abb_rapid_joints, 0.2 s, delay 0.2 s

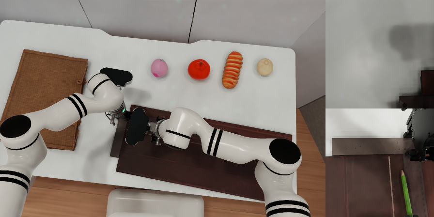R joints 70 107 35 75 -122 65 -3, 325 28 70, 15 19 -97, 98 -14 12, 7. L joints -61 -101 -40 -49 -71 67 143, 365 153 22, 0 1 -100, -8 -100 -1, 32. Camera 177 -14 971, 24 3 -97, 11 -99 0
T_ROB_R: MoveAbsJ [70.0,106.8,35.5,75.3,-122.3,64.8,-3.4], vmax, fine, tool0;
T_ROB_R: g_MoveTo 6.7;
T_ROB_L: MoveAbsJ [-60.9,-101.2,-40.1,-48.8,-71.1,66.9,143.1], vmax, fine, tool0;
T_ROB_L: g_MoveTo 32.2;

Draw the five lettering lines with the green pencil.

T_ROB_R: MoveAbsJ [68.2,105.2,34.8,77.2,-122.6,64.3,-3.7], vmax, fine, tool0;
T_ROB_R: g_MoveTo 0.0;
T_ROB_L: g_MoveTo 0.0;
